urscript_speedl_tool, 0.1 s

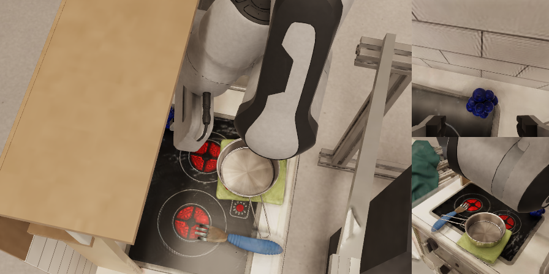R -46 739 366, -39 92 0, 0 0 100, 66. Camera 808, 0 92 38, 100 0 0

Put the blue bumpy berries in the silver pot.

speedl(in_tool([-0.005, -0.002, 0.003, 0.00, 0.00, 0.00]), a=5)
rq_move(37)
